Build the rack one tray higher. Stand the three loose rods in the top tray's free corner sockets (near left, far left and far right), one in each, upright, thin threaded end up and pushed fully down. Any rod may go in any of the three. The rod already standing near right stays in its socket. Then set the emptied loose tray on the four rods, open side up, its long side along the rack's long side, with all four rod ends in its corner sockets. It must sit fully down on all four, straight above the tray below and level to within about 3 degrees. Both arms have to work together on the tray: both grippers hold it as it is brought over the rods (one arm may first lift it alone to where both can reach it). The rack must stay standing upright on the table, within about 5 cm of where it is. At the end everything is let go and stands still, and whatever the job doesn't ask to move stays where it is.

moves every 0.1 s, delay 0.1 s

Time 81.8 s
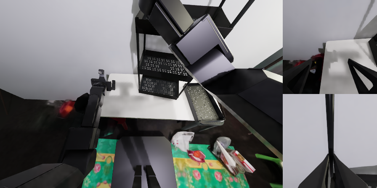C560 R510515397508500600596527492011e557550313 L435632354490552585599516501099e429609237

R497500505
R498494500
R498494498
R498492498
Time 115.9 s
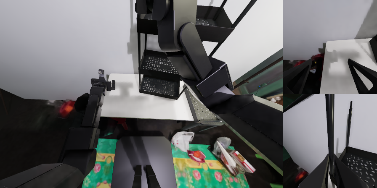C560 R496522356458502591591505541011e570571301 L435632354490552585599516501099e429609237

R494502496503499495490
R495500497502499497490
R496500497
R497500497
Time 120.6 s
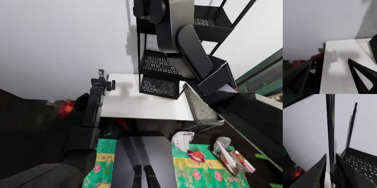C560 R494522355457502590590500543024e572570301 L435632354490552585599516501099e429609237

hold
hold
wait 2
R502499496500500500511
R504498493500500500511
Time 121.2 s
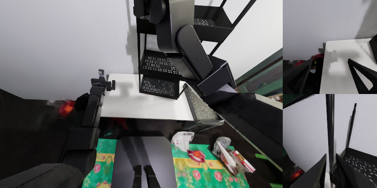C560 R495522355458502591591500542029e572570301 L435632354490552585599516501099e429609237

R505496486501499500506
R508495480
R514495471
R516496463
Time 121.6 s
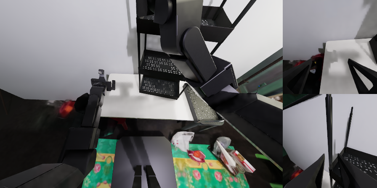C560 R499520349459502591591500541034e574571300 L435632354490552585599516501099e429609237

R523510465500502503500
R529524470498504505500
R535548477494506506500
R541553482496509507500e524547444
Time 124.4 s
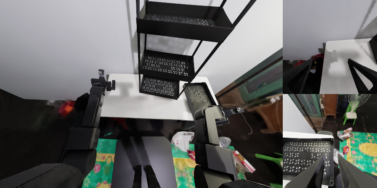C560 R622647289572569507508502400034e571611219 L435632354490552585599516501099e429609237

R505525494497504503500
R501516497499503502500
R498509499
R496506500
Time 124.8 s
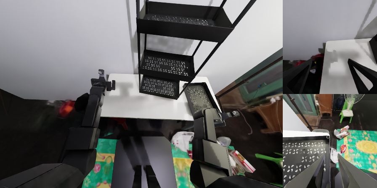C560 R624654288571570503505499400034e568612221 L435632354490552585599516501099e429609237

R498503501
R498502501
R498503501
R498503501
hold
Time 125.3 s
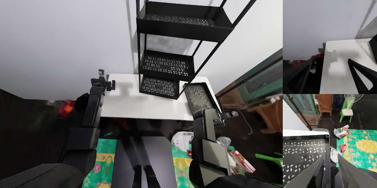C560 R624654288571571503504499400034e568612221 L435632354490552585599516501099e429609237

hold
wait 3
R500501501
R501503501500499500500
R501508502
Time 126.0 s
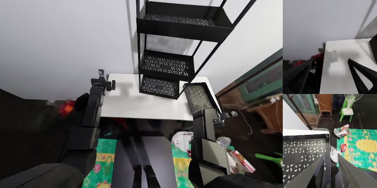C560 R624655289570571503505500400034e567612222 L435632354490552585599516501099e429609237

R502512501500499501500
R500517500
R501517498
R499516498
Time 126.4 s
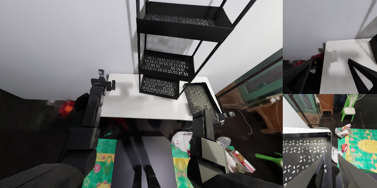C560 R624661289570571505506501400034e566612222 L435632354490552585599516501099e429609237

R499509498
R500507499
R501507499
R499508499
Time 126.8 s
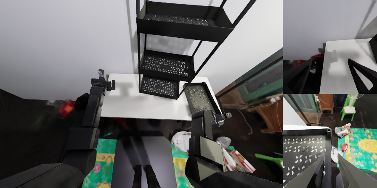C560 R624664289570571505506500400034e564613223 L435632354490552585599516501099e429609237

R499508499
R500507500
R500506499
R500506499
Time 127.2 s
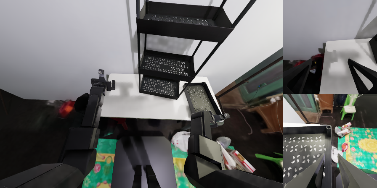C560 R624667289570571504506500400034e564613224 L435632354490552585599516501099e429609237

R499504499499500500465e505499499
R499501499499500500465e506499499
R501498502499498499480
hold
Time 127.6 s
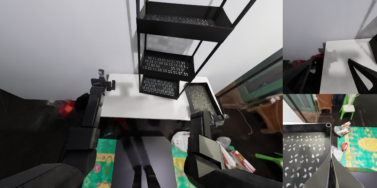C560 R624668289570572503504500400003e564613225 L435632354490552585599516501099e429609237

hold
hold
hold
hold
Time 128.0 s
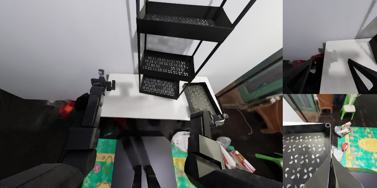C560 R623668289570572504505500400003e564613225 L435632354490552585599516501099e429609236

hold
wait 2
R500494499 L501493500500502499500
R500489499 L502487499499504498500
R502475499503499501497 L501477500499507497491
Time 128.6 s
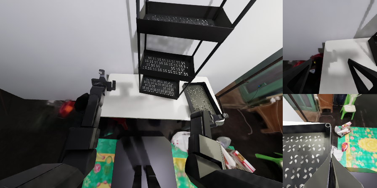C560 R623668289569572503506499400003e566612223 L437632354494555584599514498099e427609236

R504463500506499501497 L498466501501508498491
R513442502512498501497 L498452502501511497491
R517426507518498503497 L504441503501515494500
R522413509523498503497 L501427506503516495492
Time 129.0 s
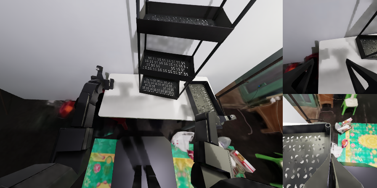C560 R624654287561579511507509401003e571611216 L440620352515559579598504479086e420606239

R522412507525498505497 L502425506502517494494
R521413503527498507497 L503427505502516495492
R525412499527498506497 L503430504501515495495
R522412498525496504497 L506432502501515495493
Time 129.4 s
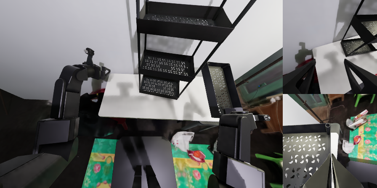C560 R629627288546580539507541409003e582607208 L444595351542558570589491455075e410599248

R518412498523495502497 L505434503501514496495
R512412499521493500497 L506436502501514495492
R509413499520491498497e524488500 L507438502500513495495e471463531
R506413499518490495497e528485501 L508440502499512496493e469457531
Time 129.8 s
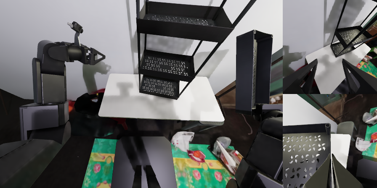C560 R632598289533569564514563424003e592602204 L449570351563552558575480437065e403589260

R503415499517490495497 L507443500498512499495
R499414501516487492497 L513440500498511497492
R498414501516488491497 L515441502497509496495e487458533
R495416502514487490497e543468506 L516441501497507496493e485453531
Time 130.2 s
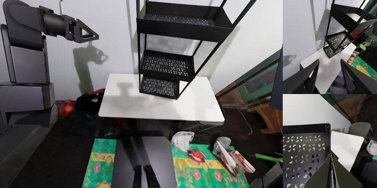C560 R631569290521556580530575441003e606594205 L455547349575550543561472426055e396574273

R494417502514486489497e545463506 L510444501496505501495
R493418499512486486497 L517443499496502500492
R490423499511487487497 L522443500495499501495e494446529
R485422503510487486497 L527444494496497503492e493438525
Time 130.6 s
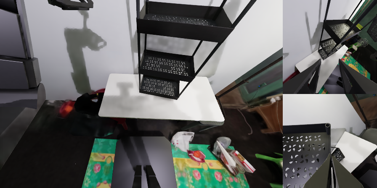C560 R627541292506543590550577460003e623578209 L461526350577554535559463428045e394556285

R481422504509487485497e542443516 L521444494498492507495
R475426504507488485497e541431512 L521442489500492507500
R474429503504491483497 L523443489501492507500e499425513
R469436505502491484497 L520443486502491508500e500420506
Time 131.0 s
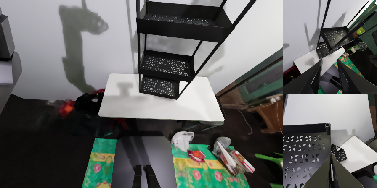C560 R617513295496537593570567476003e637554215 L470504348568561542570463439040e394530293

R468446507500493484497 L515444484503490509500
R466451508498495484497 L512444482506489509500
R464450508497496483497 L513445482507488509500e508418485
R466450507497498481497 L514444479509488511500e512414477
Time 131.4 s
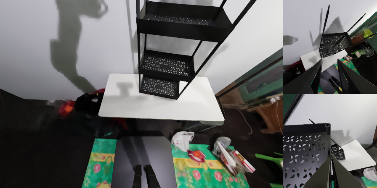C560 R600495300492544589585550483003e642517217 L474482342552565555584473453040e396500291

R470451507497500482497 L512444477509487512500
R463455511494500483497e469408513 L512449479509487510500
R455454513494500483497e461414525 L513454481509488509500
R453458514495498483497 L512463484508488508500
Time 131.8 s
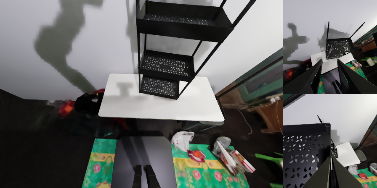C560 R585481304505555583595524479003e631477215 L479463333532563570593491466040e403471281

R457462509495499485497 L514468484507489507500
R469471508497501489497 L518485487504493506500
R475478508497501492497e473471518 L518495490502495504500
R483485505498500495497e486485518 L513503495501498502500e513483487
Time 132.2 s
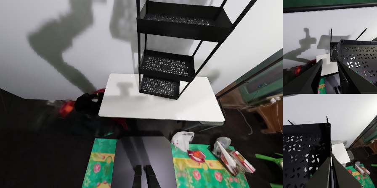C560 R572470307518560578597502477003e616455221 L485455328519560578597499477040e411456272

R485488505500498498497 L509504496e507486486
R492490500 L501497496502499502500
R495488499503500500497 L501499496
R498491498 L501500498
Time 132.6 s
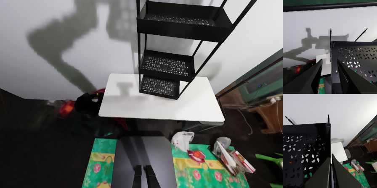C560 R569470309518563576597500477003e612452225 L486456328519560578597499478040e413453269

R498491498503499500497 L501499498
R498491498503499500497 L502499498
R498491498503499500497 L502499498
R498492498 L502499498
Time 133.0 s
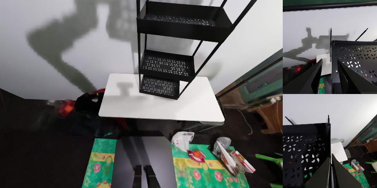C560 R569470309518562576597500477003e612452225 L487456328518560578597499478040e413453269

R499494498
R499496499
R500497500
R500498500
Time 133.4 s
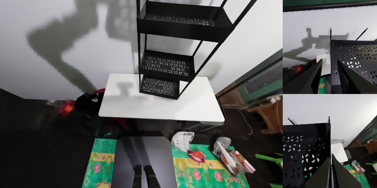C560 R568468308518561577597500478003e612452224 L487456328518560578597500478040e413452269

hold
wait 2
L500498500502500499500
L501498499
L501506499502500499500
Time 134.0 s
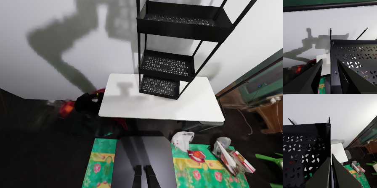C560 R568468308517561577597500478003e612452224 L487456327518560578597500477040e413452269

L500513501503500499500e496498495
L500512501e497497492
L494507501
L493504501502498499500
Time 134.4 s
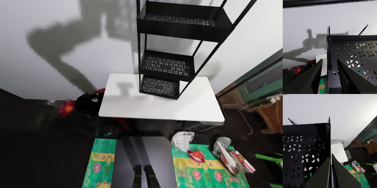C560 R568468308517561577597500478003e612452224 L489461327519558579597500476040e414452268

L495509501
L496509503
L496508504e495502499
L495508505e495502499
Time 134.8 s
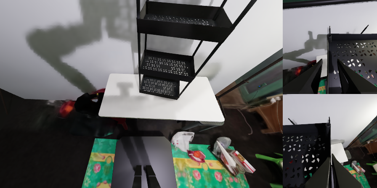C560 R568468308517561577597500478003e612452224 L489464326519557580597501476040e413452268

L493507504
L494505503
L495506503
L496504503500500498460
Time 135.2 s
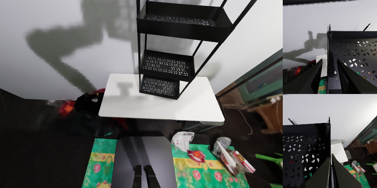C560 R568468308517561577597500478003e612452224 L489466326518557580597502477040e412452267

L496503504500499498460
L495503505499499498475
L499503504499501500495
L500503504
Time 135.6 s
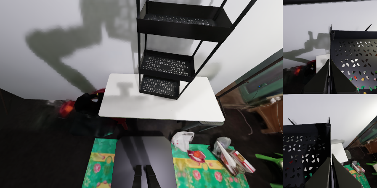C560 R568468308518561577597500478003e612452224 L487466326518557580598500478003e412452267

L500503504
L499503504
L499502503
L499501503
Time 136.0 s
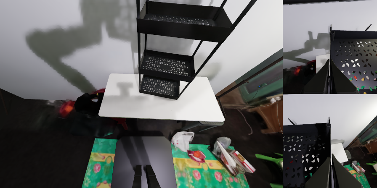C560 R568468308518561577597501477003e612452224 L487467327518557580598500478003e412453268

L499501503
L499501502
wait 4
R501499504 L501499503
R502499507499500500497 L502498506
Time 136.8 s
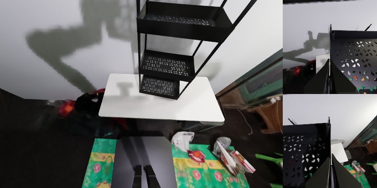C560 R568468308517561577597500478003e612452225 L487467327518557580598500478003e412453269

R505500518497500501497 L504499516498500500498
R507500527496501502497e503502525 L507499525497501501498
R510502535495502502497e502502532 L509501533495500501498
R509504539495501503497 L509501536495499501498
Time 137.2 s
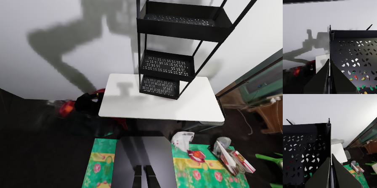C560 R570468317517564575598499478003e612452230 L489468336519561577597500476003e414454272

R508499529497501502497 L509497528497499501498
R509499529497501502497 L509497528497499501498
R510500534496501501497 L509498532497499501498
R508501531497502501497 L508501530497499500498
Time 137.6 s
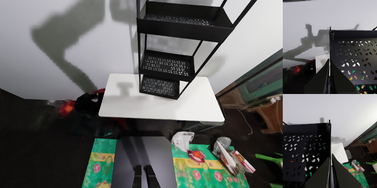C560 R573468329515568572598501479003e611453239 L492468347518564574597500476003e420455278

R508502531497502501497 L507502531497499500498
R509500535497502500497 L507497533498499501498
R509499531497502500497 L508497529
R509501531497502500497 L508501530498499500498
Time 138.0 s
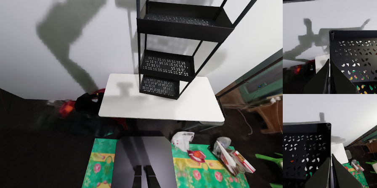C560 R576469340515570569598500479003e609453247 L495469359518567572597499477003e426456283

R509503532497502501497 L507499531498499500498
R509501531 L508499529
R507502525 L506501524
R506503520 L505499519500499501498
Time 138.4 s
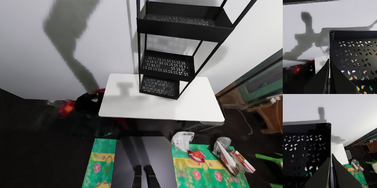C560 R578471351514573567598501479003e606453254 L497471370518569570597499477003e433458288

R506502517499502500497 L505499514
R505501515 L505499512
R503501510 L503499507
R504502508 L503500505500500501498
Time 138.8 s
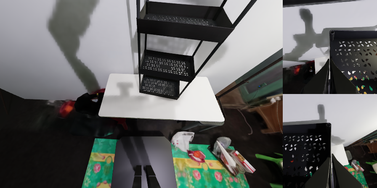C560 R579471355514573567598501479003e605453257 L498471374517570570597499477003e437459290

R505503508 L504500505e510495498
R505504510 L504501507e511495499
R504502507 L502499504
R503501506 L502496502
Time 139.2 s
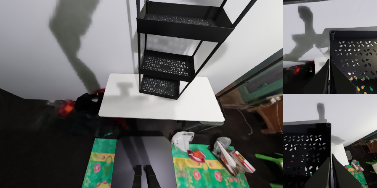C560 R580473357514573566598501478003e605454259 L499473377517570569597499476003e438459290

R503503506 L502499503
R503503506 L502500502
R503501504 L502500501
R503500503 L502499500
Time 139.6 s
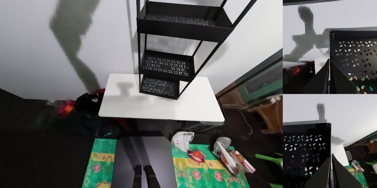C560 R580474358514573567598500478003e605454259 L499473377517570570597499477003e439459291

R503500503 L502497500
R503500503 L502497500
R502500502 L501497499
R501499501 L501497499
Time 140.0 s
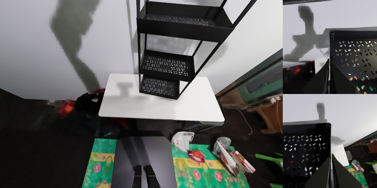C560 R580474359515573567598501478003e605454260 L499474378517570570597500477003e439459291

L501497499
R502499501 L501496499
L501497498
L501498499
L501498499
L500498500
L501498499
L500498499
L500498499
L500498500
L500498500
L500498500
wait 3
R500501500
R500502501 L500499499
R500504502500499501497 L500500500500499501498
R501506502501499501497 L500500500
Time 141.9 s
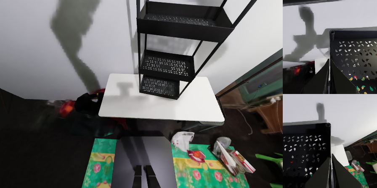C560 R580474359515573567597500477003e604454260 L499473378516569570597500477003e440459291

R500506501 L500500500501499501498
R499506500500498502497 L501501499
R499505499 L500501499
R499504498 L500502499
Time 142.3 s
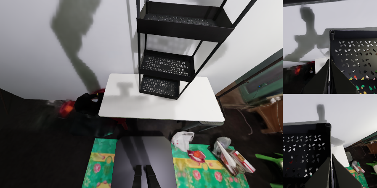C560 R580475360515572568598501478003e605455261 L499473378515569570598500478003e440459291

R498504498e508506502 L500502500
R498505498e508507503 L499503500
R498503498 L499503500
R498503498 L499503500
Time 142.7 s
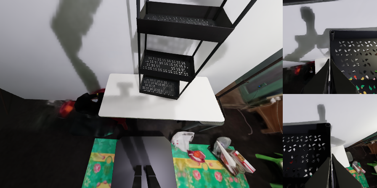C560 R581476360514572568598502478003e606457262 L499474378515569571598501478003e440459291

R498502498 L499502500
R498501498 L499502500
R497500498
R497500499
R497500499
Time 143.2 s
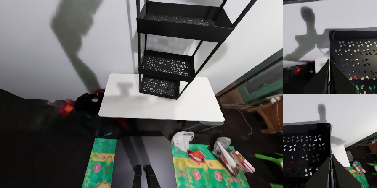C560 R581476360513572568598502478003e607457261 L499474378515569570598501478003e440459291

R498499499
R498500499
hold
R499502500e500502500 L500502501e500502500
R499505500e500505500 L500505501e500505500
R499507500e499507500 L500508501e501508500
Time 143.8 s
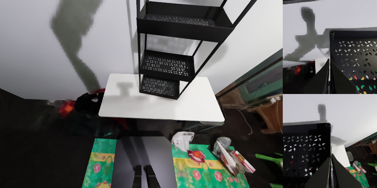C560 R580477360513572568598503479003e607458261 L499474377515569571598501478003e440459291

R499508500e498509499 L500511501e501511500
R500513501e498512500 L499513501e501514500
R502515501e499515500 L500515501e501516500
R502516501e499516500 L500515501e501517500
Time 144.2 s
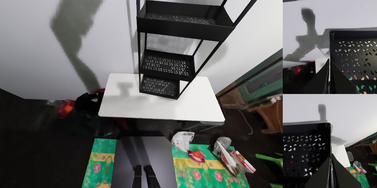C560 R580478360513572568598503479003e608459262 L499475377515569571598502478003e440460291

R502516501e499516500 L500515501e501517500
R502514501e499513500 L500513501e501514500
R502512501e499511500 L500513502e501513501
R499509500e497509499 L501514501e502512501
